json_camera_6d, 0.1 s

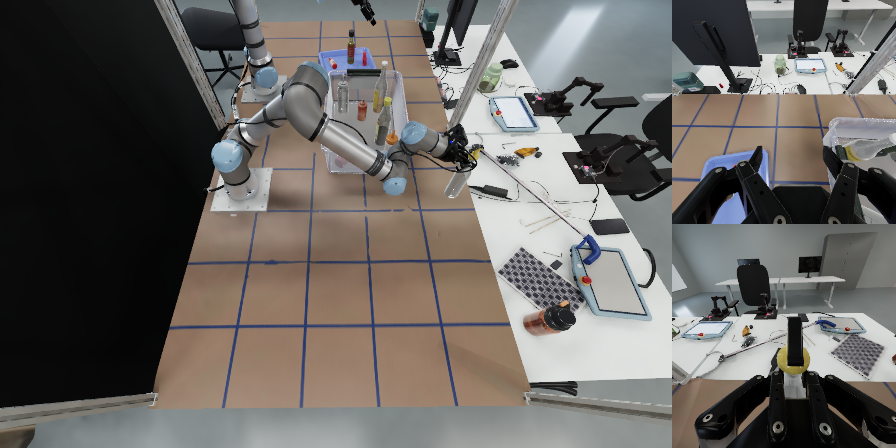R 522 -237 1030, 89 22 41, 1 87 -49, 27. L 190 -1015 1330, 65 37 66, 1 87 -49, 88. Camera 995, -1 -49 -87
{"right": {"position": [0.522, -0.237, 1.030], "rotation": [0.464, -0.439, -0.770, 0.009, 0.871, -0.491], "gripper": 0.027}, "left": {"position": [0.190, -1.015, 1.330], "rotation": [0.756, -0.327, -0.567, 0.008, 0.871, -0.491], "gripper": 0.088}}

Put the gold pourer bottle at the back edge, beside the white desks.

{"right": {"position": [0.522, -0.237, 1.030], "rotation": [0.464, -0.439, -0.769, 0.008, 0.871, -0.492], "gripper": 0.005}, "left": {"position": [0.190, -1.015, 1.330], "rotation": [0.756, -0.325, -0.568, 0.007, 0.871, -0.490], "gripper": 0.088}}
